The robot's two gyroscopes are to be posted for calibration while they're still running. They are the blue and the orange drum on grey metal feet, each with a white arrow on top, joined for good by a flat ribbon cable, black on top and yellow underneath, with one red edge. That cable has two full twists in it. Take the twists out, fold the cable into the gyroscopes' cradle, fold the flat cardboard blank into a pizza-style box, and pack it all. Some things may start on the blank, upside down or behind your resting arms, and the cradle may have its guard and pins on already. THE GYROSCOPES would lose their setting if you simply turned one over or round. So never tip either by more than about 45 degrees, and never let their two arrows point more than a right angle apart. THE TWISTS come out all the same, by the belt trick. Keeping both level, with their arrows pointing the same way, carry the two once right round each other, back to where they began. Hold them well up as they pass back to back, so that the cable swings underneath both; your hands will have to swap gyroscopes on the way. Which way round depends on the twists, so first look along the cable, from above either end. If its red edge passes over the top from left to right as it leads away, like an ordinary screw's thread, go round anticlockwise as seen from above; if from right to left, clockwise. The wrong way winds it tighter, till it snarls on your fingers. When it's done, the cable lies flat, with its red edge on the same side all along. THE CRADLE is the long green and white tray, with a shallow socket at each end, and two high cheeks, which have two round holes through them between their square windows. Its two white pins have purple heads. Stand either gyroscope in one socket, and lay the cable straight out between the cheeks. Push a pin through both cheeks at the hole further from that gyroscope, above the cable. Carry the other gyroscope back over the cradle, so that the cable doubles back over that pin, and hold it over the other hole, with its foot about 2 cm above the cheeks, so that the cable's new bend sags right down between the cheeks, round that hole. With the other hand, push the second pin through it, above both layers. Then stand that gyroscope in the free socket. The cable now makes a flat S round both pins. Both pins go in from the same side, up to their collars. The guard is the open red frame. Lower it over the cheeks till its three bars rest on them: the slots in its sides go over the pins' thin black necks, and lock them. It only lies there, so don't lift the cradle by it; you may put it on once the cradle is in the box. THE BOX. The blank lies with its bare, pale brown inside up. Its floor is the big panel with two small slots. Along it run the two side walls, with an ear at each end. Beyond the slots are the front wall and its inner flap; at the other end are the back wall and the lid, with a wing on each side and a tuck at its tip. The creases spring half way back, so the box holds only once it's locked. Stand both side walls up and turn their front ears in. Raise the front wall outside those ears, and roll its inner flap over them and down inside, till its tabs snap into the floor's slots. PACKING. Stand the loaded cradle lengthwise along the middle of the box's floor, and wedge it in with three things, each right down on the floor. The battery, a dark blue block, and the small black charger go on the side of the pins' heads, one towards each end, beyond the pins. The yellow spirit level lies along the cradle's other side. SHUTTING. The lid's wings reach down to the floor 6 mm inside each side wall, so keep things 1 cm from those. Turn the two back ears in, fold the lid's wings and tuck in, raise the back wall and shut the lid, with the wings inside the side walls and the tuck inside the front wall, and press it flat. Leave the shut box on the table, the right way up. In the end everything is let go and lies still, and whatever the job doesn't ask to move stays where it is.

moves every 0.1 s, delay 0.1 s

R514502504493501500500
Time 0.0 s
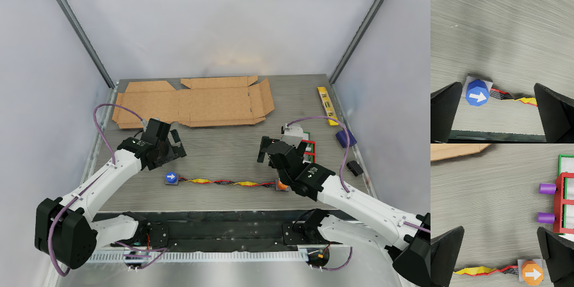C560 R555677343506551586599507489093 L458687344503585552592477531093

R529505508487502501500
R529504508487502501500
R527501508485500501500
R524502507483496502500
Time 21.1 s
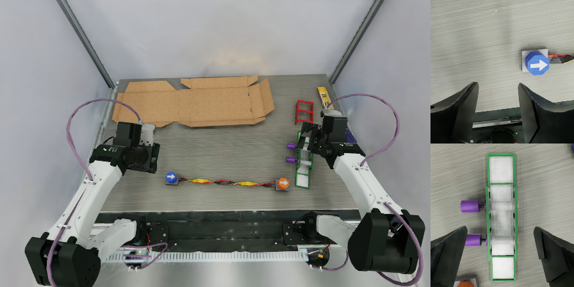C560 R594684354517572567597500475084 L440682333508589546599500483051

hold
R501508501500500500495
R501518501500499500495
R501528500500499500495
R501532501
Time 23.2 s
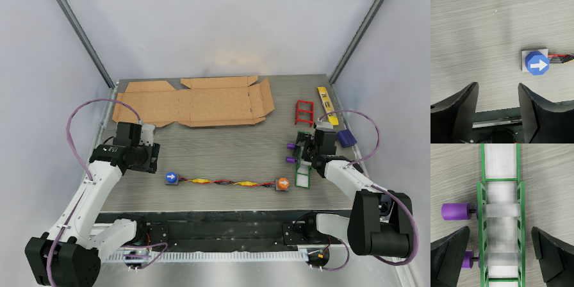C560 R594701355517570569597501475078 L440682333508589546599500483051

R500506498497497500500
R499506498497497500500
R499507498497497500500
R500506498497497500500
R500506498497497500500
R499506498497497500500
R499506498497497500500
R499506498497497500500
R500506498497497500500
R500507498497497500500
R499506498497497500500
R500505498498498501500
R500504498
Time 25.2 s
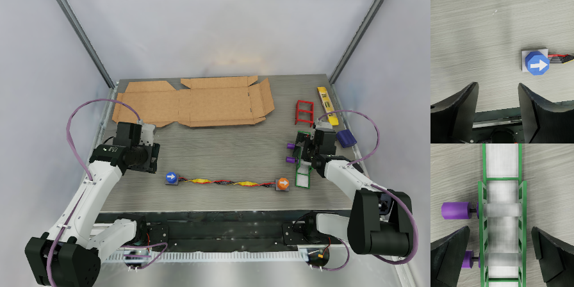C560 R594701355516571569597501477078 L440682333508589546599500483051

R500504498498498500460
R500504499498498500460
R500504499498499500460
R500504499498499500460
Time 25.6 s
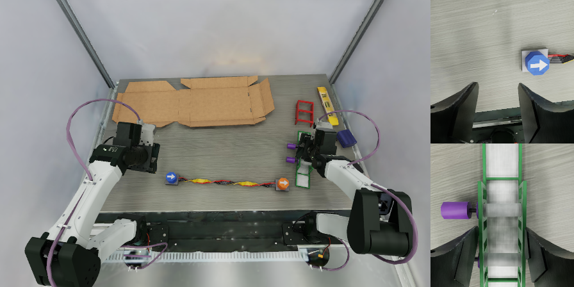C560 R594702355515571569597501477054 L440682333508589546599500483051

R500504499498499499460
R500503499
R500504499
R498488499
R496473499
R492460500498498500490
R490449502
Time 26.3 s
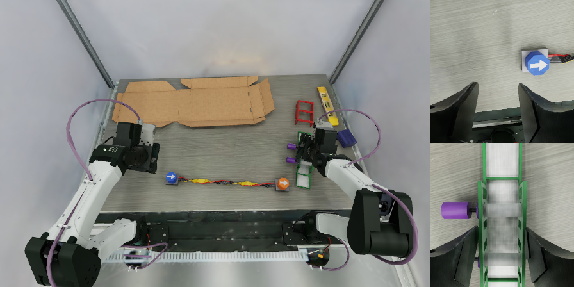C560 R594698353515575565597500477054 L440682333508589546599500483051

R481447508504494500490
R474450511506491500490
R464463511505486500490
R457472512504483500490
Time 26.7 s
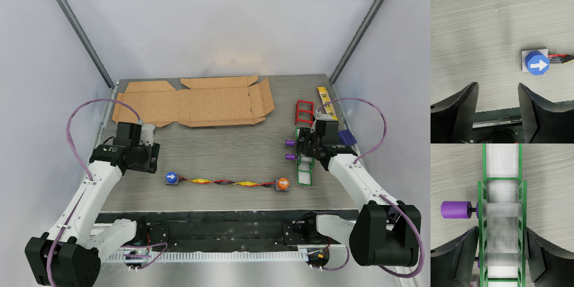C560 R588690354510575566599500485054 L440682333508589546599500483051

R464477512505486500490
R461479515506484501490
R459481518506483501490
R461481518506483501490
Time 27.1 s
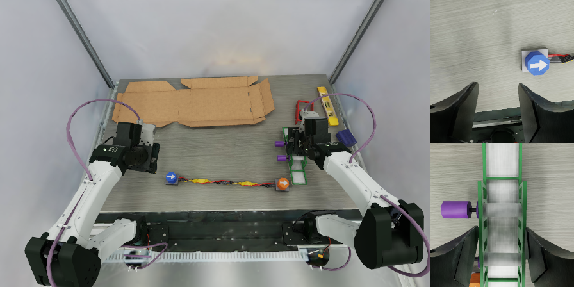C560 R575689354498576564600500503054 L440682333508589546599500483051

R456479520507481502490
R454477521508480502490
R457476522509482502490
R453477523509481503490
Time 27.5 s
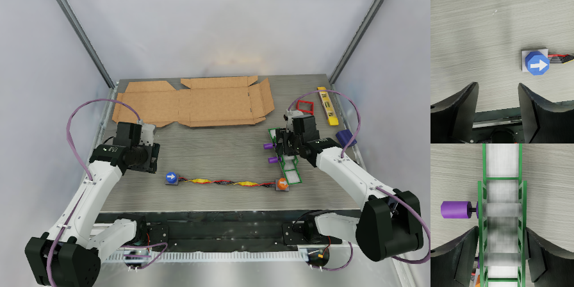C560 R565690355488578562598500519054 L440682333508589546599500483051

R450476524510480504490
R455476524510482504490
R450475524510481505490
R448474524510480505490
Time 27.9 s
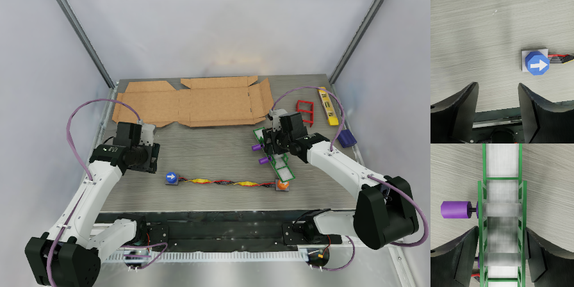C560 R555691356478578558594501535054 L440682333508589546599500483051

R452474523510481505490
R448474522510480506490
R446475521510479506490
R450475520509481506490
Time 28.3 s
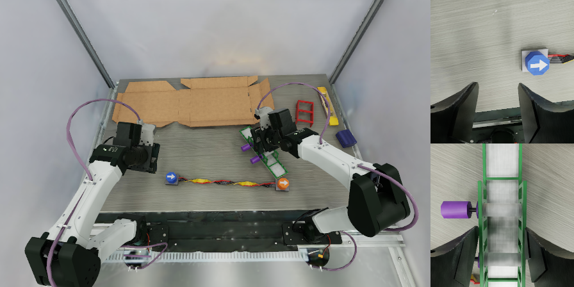C560 R542691359466578553585502552054 L440682333508589546599500483051

R445475520509479506490
R444475519509478507490
R449475519509480506490
R446476517508479507490
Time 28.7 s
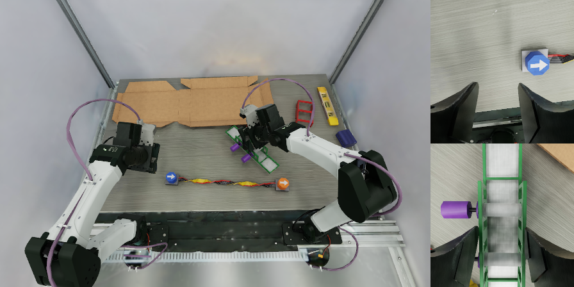C560 R530691362456577546575502567054 L440682333508589546599500483051

R444476516508478507490
R448475514507480507490
R445476512506478507490
R444478509505477506490
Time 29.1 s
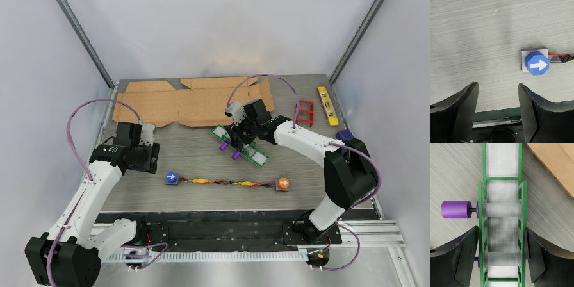C560 R519690365449576540564502577054 L440682333508589546599500483051

R450479508505479506490
R447480507505478506490
R447480504504476506490
R451479505503478506490
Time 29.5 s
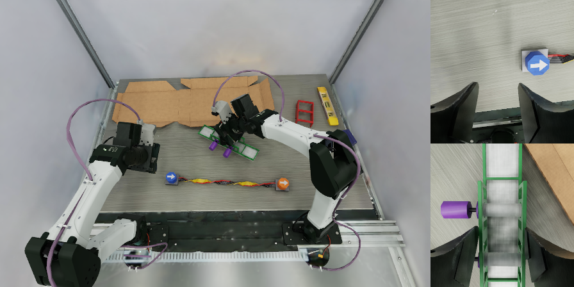C560 R507690368442575531549502587054 L440682333508589546599500483051

R447479504503477506490
R447480501503476506490
R452480499502478505490
R449481498502477506490
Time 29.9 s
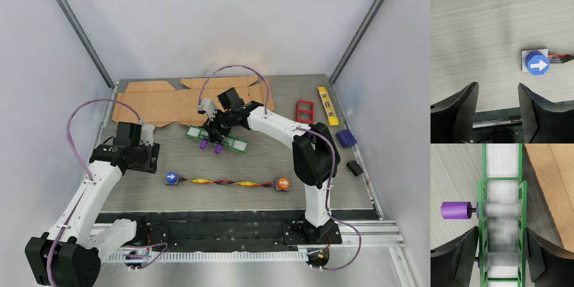C560 R493690372436574519531502595054 L440682333508589546599500483051

R449481496501476505490
R454481497501478505490
R457485494501480506490
R465490490499482505490
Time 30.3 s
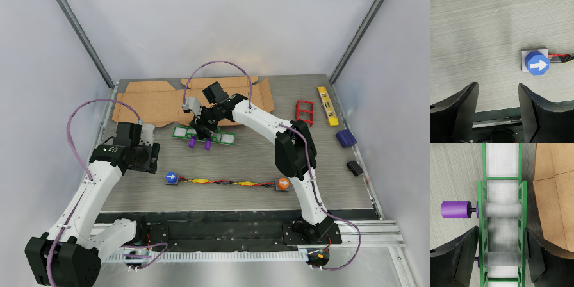C560 R482690375433574510516501599054 L440682333508589546599500483051

R469491490499484505490
R474488491500487505490
R480489489500490505490
R484489489500492505490
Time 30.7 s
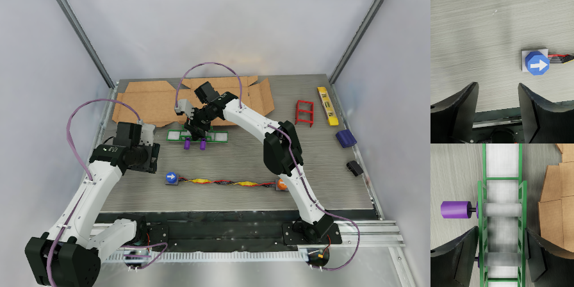C560 R477694375434575503507502600054 L440682333508589546599500483051

R483488491500494506490
R482488493501494507490
R481489494501494507490
R481488494501495508490
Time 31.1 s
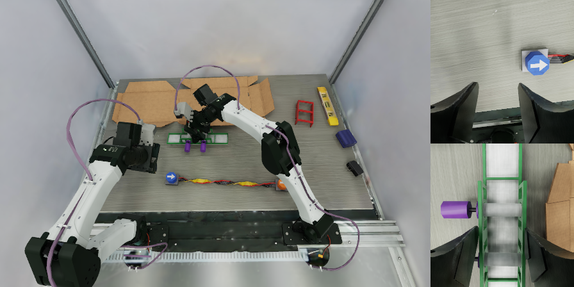C560 R477697374435576501506503600054 L440682333508589546599500483051

R480489495501495508490
R480487495502495508490
R481486494501495508490
R483486494501495508490
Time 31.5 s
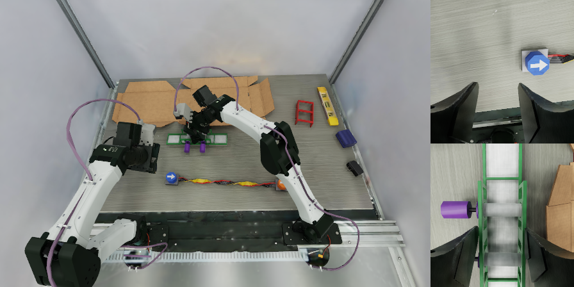C560 R476698374434575502506503600054 L440682333508589546599500483051

R484485493501495507490
R484485493501495507490
R485485493500495507490
R485485493500495507490
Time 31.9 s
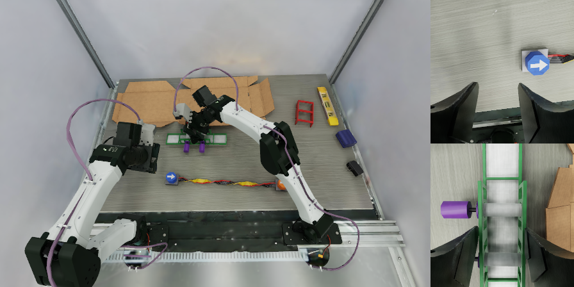C560 R476698374434575502505503600054 L440682333508589546599500483051

R485485493500495507490
R485485493500495507490
R485484493501495507490
R486485494501496506490
R488485496501497505490
R491487499502498504490
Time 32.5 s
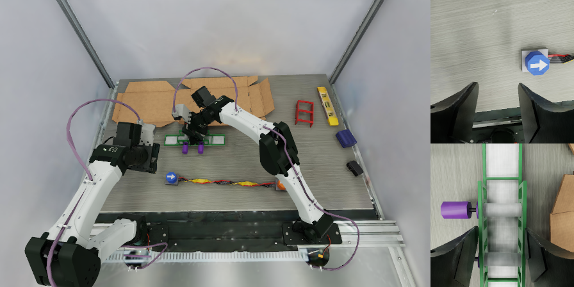C560 R474698373432574499503504600054 L440682333508589546599500483051

R493487501502498504490
R494487501502499504490
R494487502502499504490
R493492501501499503490
R493497500501498502490
R493501499
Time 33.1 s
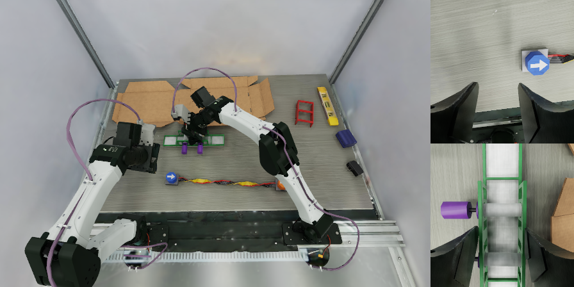C560 R473698373432573499502504600054 L440682333508589546599500483051

R493503499500498502490
R493500499
R493500499
R493501499
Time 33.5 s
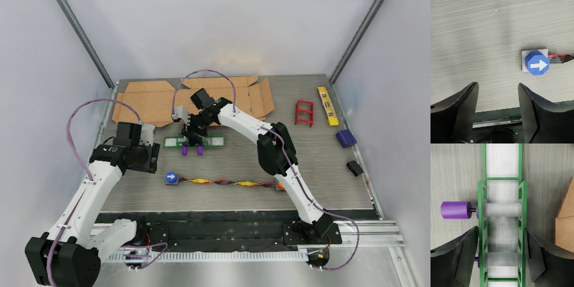C560 R473700373433574498502504600054 L440682333508589546599500483051

R494500499
R495503497
R496507496
R496506496
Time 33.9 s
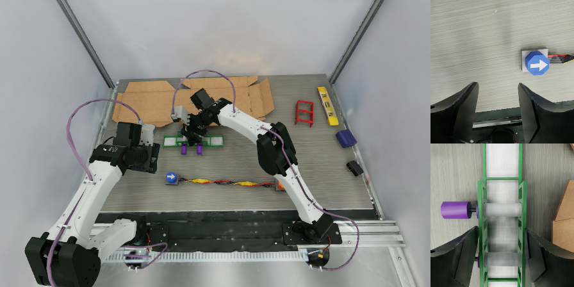C560 R472701373431573499502503600054 L440682333508589546599500483051

R497503496
R498503496
R498503496
R498502496
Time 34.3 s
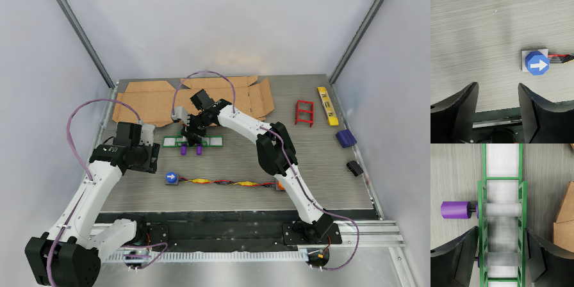C560 R472701373431572499502503600054 L440682333508589546599500483051

R498502496
R498502496
R498502496
R498502496499499500517
R498502495499499500517
R499502496499499499517
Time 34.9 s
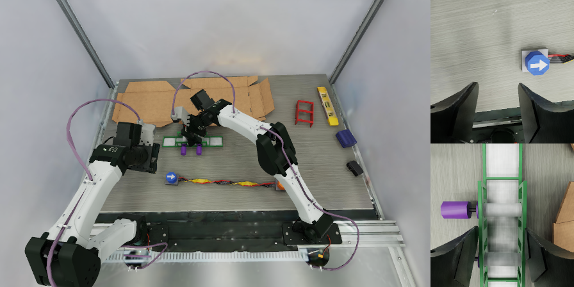C560 R471701373430572499501503600068 L440682333508589546599500483051

R501503497
R503504498
R504504499
R504505498498501497500
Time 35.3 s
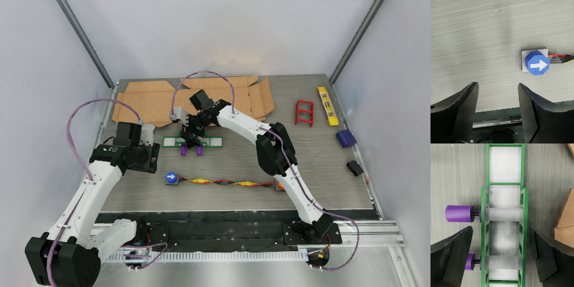C560 R470700373429571498500503600070 L440682333508589546599500483051

R505506498498501497500
R505506498498501497500
R505491498498501497500
R506476498498501497500
R507463498498501497500
R520466491498501496500
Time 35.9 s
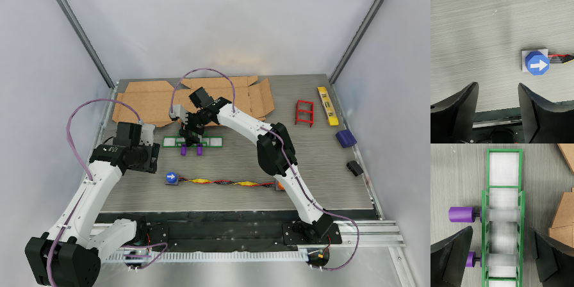C560 R469693374428569500500500600070 L440682333508589546599500483051

R534476483496501494500
R539489481495501493500
R544483481497501495500
R547478486
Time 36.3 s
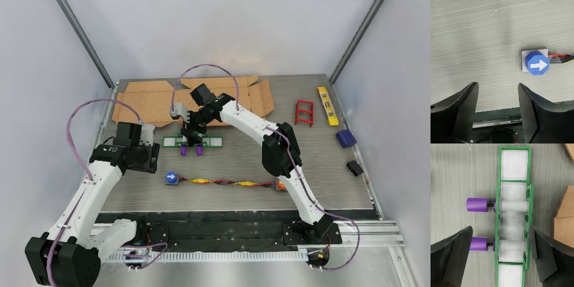C560 R475691368431572495498505600070 L440682333508589546599500483051

R554480486
R540481494503502500500
R537482494503501501500
R537486491503501501500
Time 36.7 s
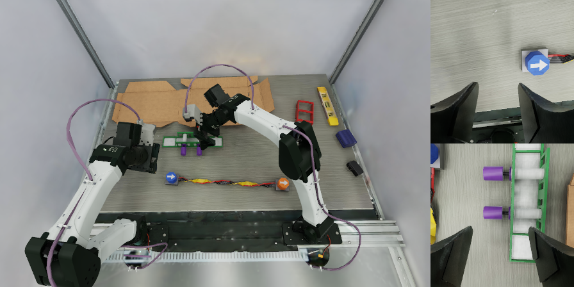C560 R487686364431572496499505600070 L440682333508589546599500483051

R547491484
R538489490
R537485493503501501500 L509502509500498500500
R538486490 L517504518500497500500
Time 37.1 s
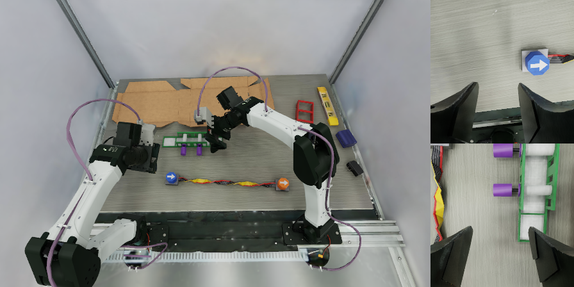C560 R497685360430572496500505600070 L440683333508589545599500484051

R548492482 L525505528501495500500
R539492487 L520499526504495499500
R539490487 L520493532508493499500
R541493484 L521491535509492499500
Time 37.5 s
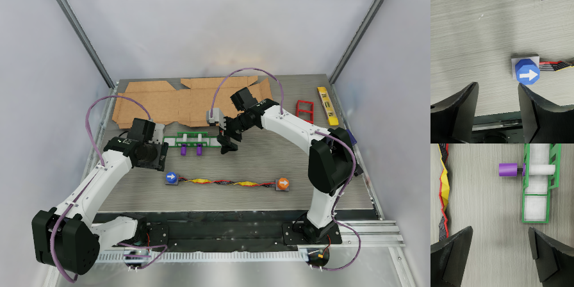C560 R507683357429571498500502600070 L446687337507591541599499485051

R550497477498500497500 L527493540508492500500
R541497482498501497500 L521493533507493499500
R540496480498502498500 L521494534507492499500
R541499476497503498500 L523493536508491499500
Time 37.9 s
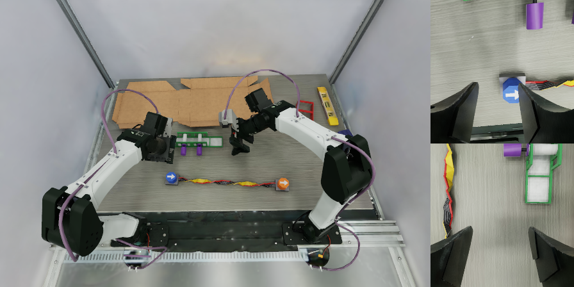C560 R517681354429570500500500600070 L452689344505590542599500489051

R545502473496504497500 L527494538507492500500
R547501474497507498500 L531496540507492500500
R544501473497508498500 L531496541507491499500
R540504473497508498500 L529494539508491499500
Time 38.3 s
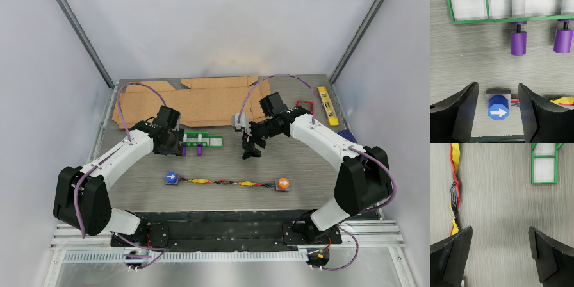C560 R529681347429570503506501600070 L461690354502590543600501494051

R540505473497511499500 L520493529507493499500
R542508471497514500500 L510491518506494500500
R534508476496513499500 L504490511506496500500
R533507477497516500500 L503490510505497500500
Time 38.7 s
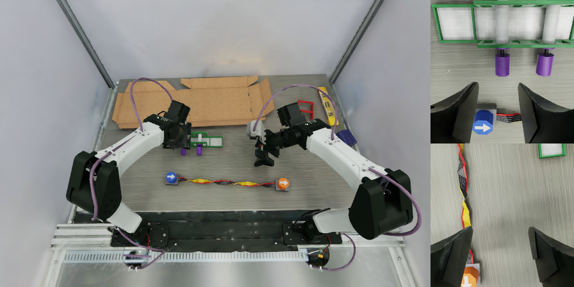C560 R540681340429570512516499599070 L465691359501589545600500498051

R533508477497519501500 L503491508505498500500
R540516470496524501500 L503491508505498500500
R541514470496528501500 L503491508505498500500
R539514472496529501506 L503491508505498500500
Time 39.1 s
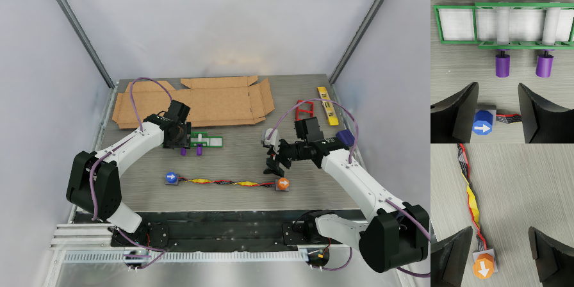C560 R549682333430566526532498595070 L465691359501589546600500498051

R540516474495530500506 L503491508505498500500
R540519475494530500505 L503491508504498500500
R536520476493527499500 L503492507504498500500
R531521476491524499500 L503493506503499500500
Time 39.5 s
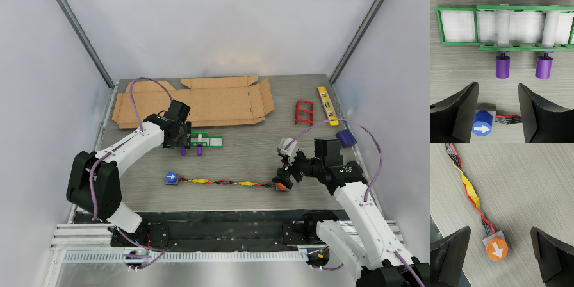C560 R559683327436561546554494584076 L465690360500588547600500500051

R523521481489517499500 L502496504
R521521482489515499500 L502496503
R519521482488514499500 L502496503
R518520481490514499500 L502496503
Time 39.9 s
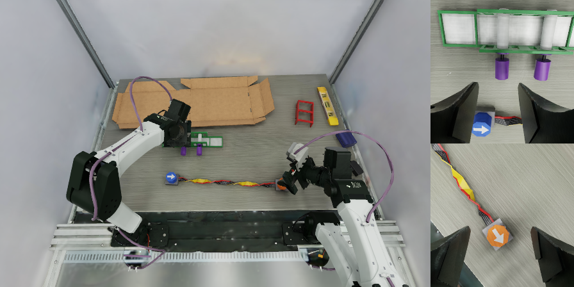C560 R564684324442561554565495576077 L465690360500588548600500500051

R515518481491512499500 L502497502
R514518483490511500500 L502497502
R514519483489511500500 L502497502
R514520483489511500500 L501497502
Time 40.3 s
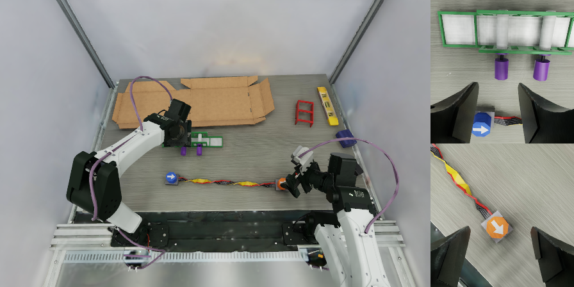C560 R567685322446560558570495571077 L465689361500588548600500500051

R511518483491509501500 L501498502
R508516485491507501500 L501498501
R505515487491505501500
R502514488492503500500
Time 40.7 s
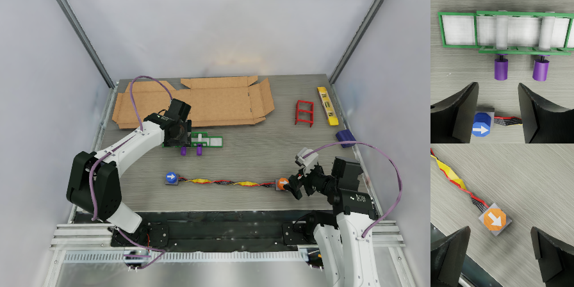C560 R569686321449561561575496566077 L465689361500588548600500500051

R501514489492502500500
R502514489492502500500
R503514490492503500500
R502514490492503500500
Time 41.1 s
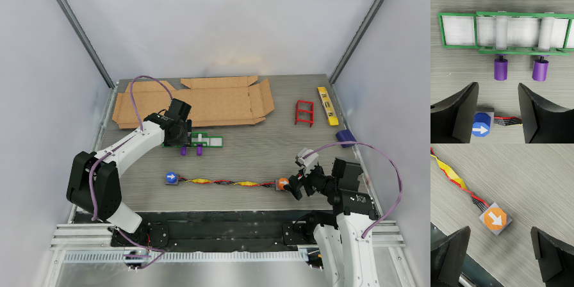C560 R569686320449561561575496566077 L466689361500587549600500500051

R502514490492502500500
R502514490492503500500
R502514490492503500500
R503514490492503500500
R503514490492503500500
R503514490492503500500
R502514490492503500500
R502514490492503500500
R502514490492503500500
R503514490492503500500
R503514490492503500500
R503514490492503500500
R502514490492503500500
R502514490492503500500
R502512491493502500500
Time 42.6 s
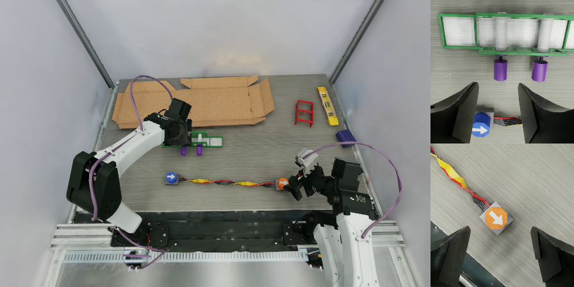C560 R569687320449562560575497566077 L466689361500587549600500500051

R503510493494503500500
R503509493494503500500
R502509493494502500500
R502509493495502500500
R502509494495502500500
